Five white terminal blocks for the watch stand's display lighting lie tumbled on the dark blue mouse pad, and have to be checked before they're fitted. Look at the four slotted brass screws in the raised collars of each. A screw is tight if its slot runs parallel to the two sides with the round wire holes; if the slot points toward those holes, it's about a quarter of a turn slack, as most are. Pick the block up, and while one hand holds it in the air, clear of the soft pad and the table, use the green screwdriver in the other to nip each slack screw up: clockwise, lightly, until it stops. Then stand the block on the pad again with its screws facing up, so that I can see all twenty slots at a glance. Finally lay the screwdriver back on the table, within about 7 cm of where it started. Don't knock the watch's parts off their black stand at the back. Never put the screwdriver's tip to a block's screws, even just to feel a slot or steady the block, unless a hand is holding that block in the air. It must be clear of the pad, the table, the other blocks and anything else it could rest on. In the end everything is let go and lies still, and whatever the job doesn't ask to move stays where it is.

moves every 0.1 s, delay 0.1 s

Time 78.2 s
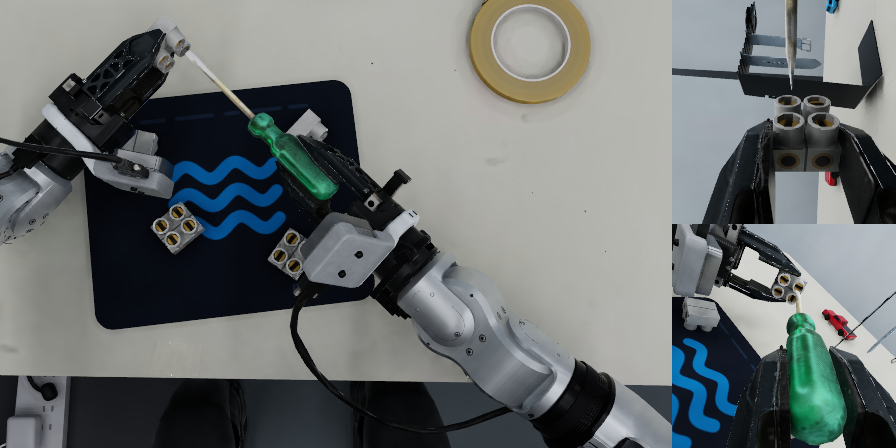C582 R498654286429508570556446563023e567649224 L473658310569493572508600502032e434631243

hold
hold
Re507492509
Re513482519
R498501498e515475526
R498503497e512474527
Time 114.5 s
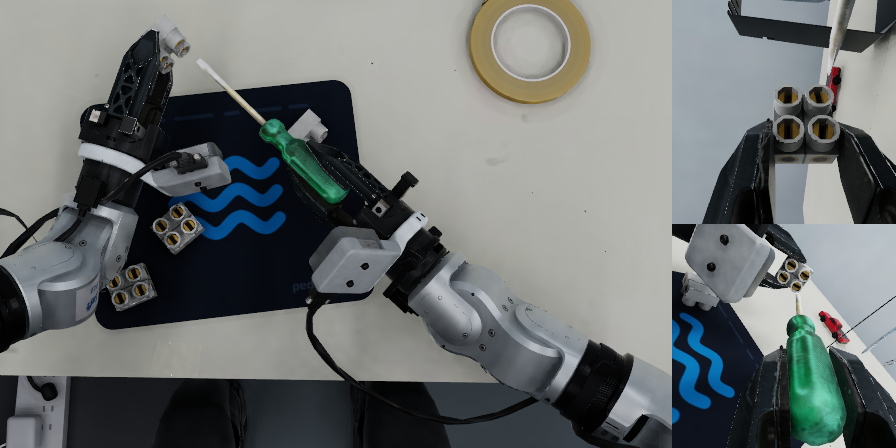C582 R500657286428507569550436559023e571644229 L471658310530496595508600502032e433627244

hold
R496499498501502498490
R492499497501503497490
R492499499502502496490
R494500502503501496490
R496501504502500497490
R495501505
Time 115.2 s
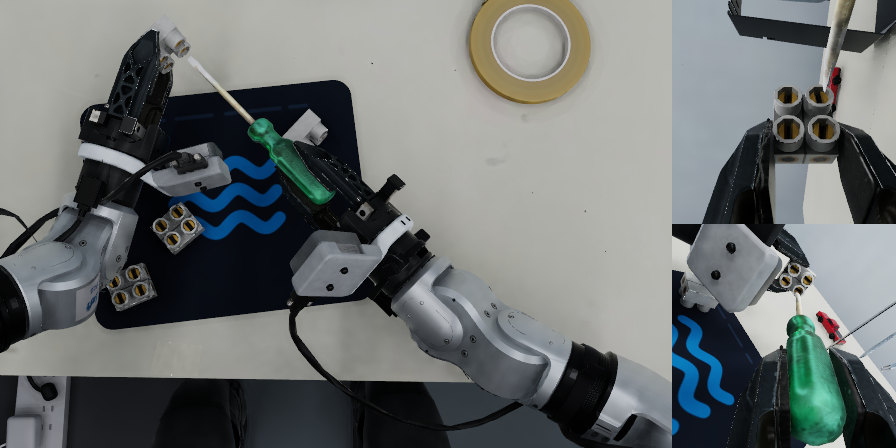C582 R497657286430508571549433556023e569645230 L471658310530496595508600502032e433627244

R496503506497501501490
R496503505494501505490
R497503505489501510490
R497502505485501514490
R498501503474502527490
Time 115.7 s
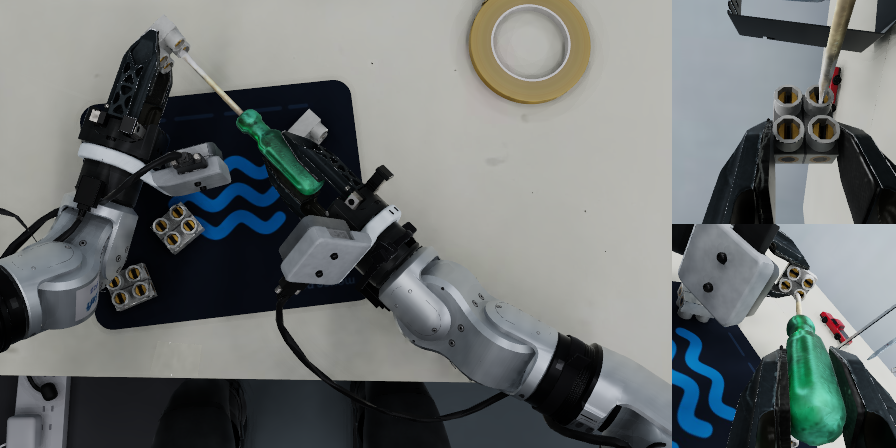C582 R494657288430508571555443561023e566647230 L470658311530496595508600502032e433627244

R500501502464504537490
R502501501458504543490 L502500499
R502501501457504544490 L502500499
R501501501457504545490 L502500499
R501502501457504545490
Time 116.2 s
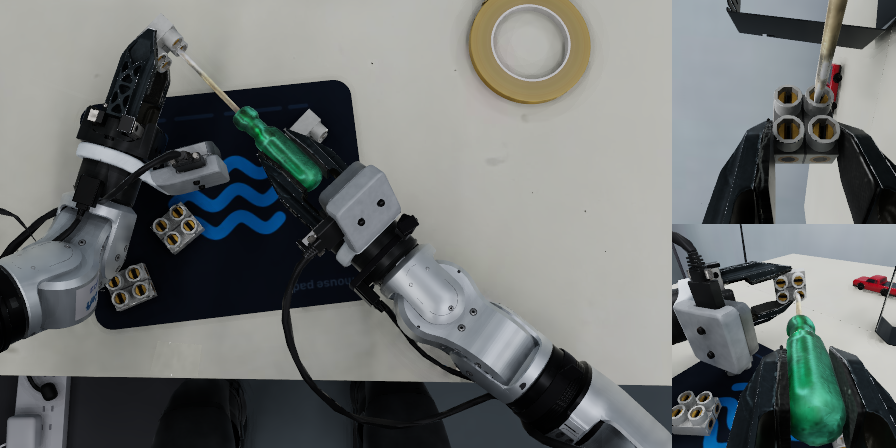C582 R494657289430507571571513569023e563651225 L470658311530496595508600502032e433627244

R501502501456504545490
R501502500456504545490
R500502500456503545490
R500502499457503545490
R503501497477501524490
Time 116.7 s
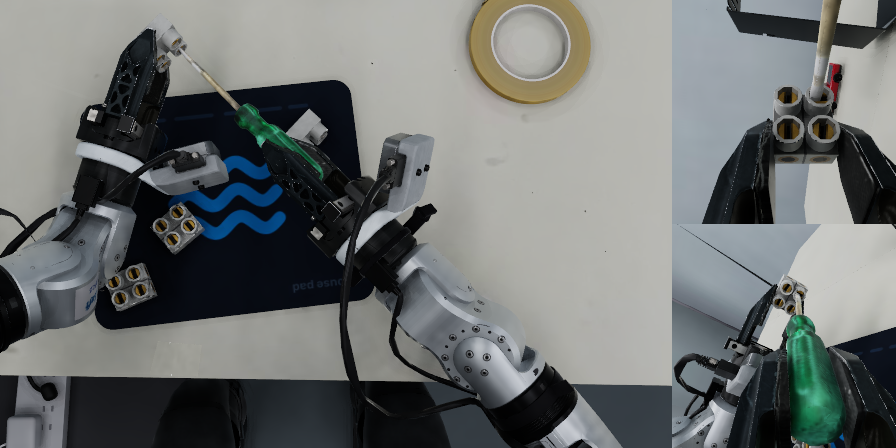C582 R494657289430507572533592523023e558655220 L470658311530496595508600502032e432627244

R506499494497500503490
R506498491511498489490
R506498490515498485490 L498500501
R503495491516497484490 L495500502501498502490
R500490492517497484490 L493500503501497502490
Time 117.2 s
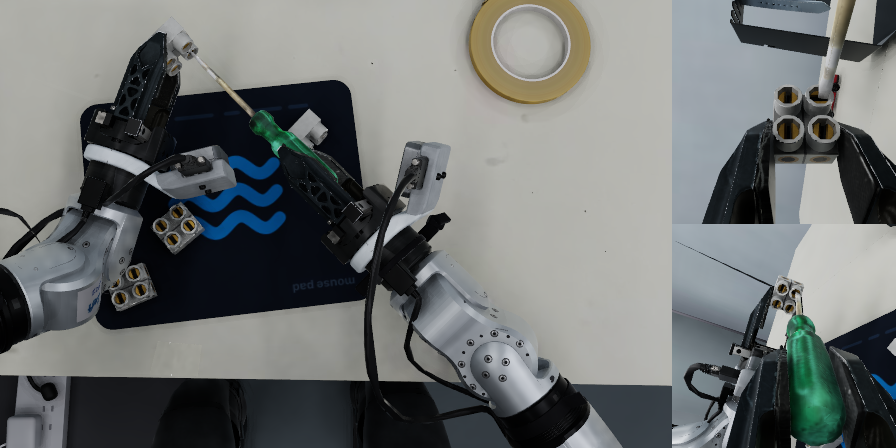C582 R498657287431508572539588528023e559655218 L472658310532496595510599501032e433627244

R497488494517497484490 L495500502
R496487497517497484490 L497500501
R496491497527496472490
R497496497537495461490
R497500496544495453490
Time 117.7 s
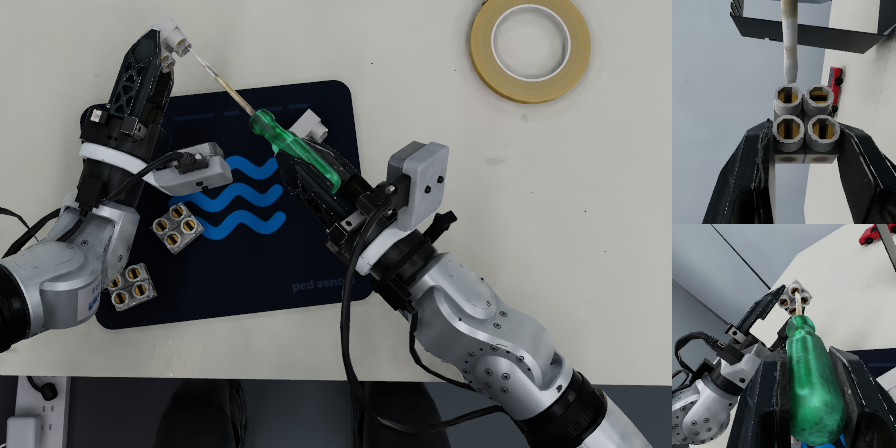C582 R498653286430508571565549558023e564651222 L471657311530495595509600502032e433627244

R498500497546494452490
R498499497546494452490
R498500497546494452490
R498501497530496469490
R499501497514498486490
